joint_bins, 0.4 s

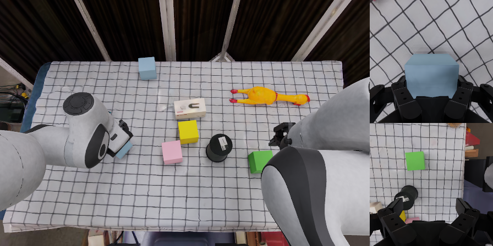R joints -1 -41 1 -154 1 113 45, 330 -251 315, -1 1 -100, -100 2 1, 85. L joints -2 11 -2 -147 2 158 77, 450 223 64, 0 1 -100, -79 61 1, 65. Camera 223 -22 838, 37 -1 -93, 0 -100 1

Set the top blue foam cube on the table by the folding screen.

128 128 128 128 128 128 128 255 128 130 128 128 128 129 128 73
